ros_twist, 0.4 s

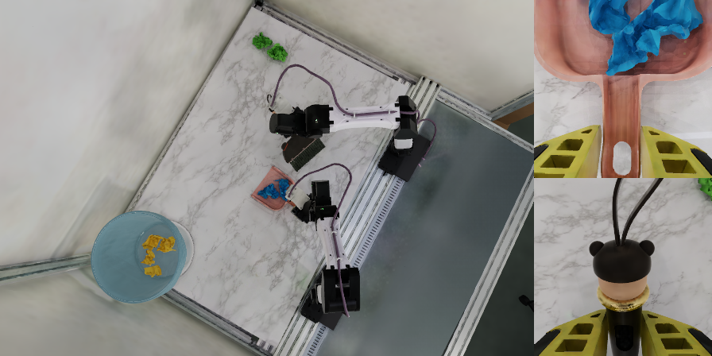R 421 -142 179, 49 -23 -84, -34 -94 6, 22. L 224 74 38, 40 5 -91, -13 -98 -11, 25. Camera 282 197 1344, 7 -12 -99, -87 -49 0

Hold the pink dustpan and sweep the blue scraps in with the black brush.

right_twist: {linear: {x: -0.118, y: -0.058, z: -0.168}, angular: {x: 0.22, y: 0.77, z: 0.09}}
right_gripper: {position: 0.000}
left_twist: {linear: {x: -0.073, y: 0.012, z: 0.056}, angular: {x: -0.47, y: -0.66, z: 0.09}}
left_gripper: {position: 0.014}
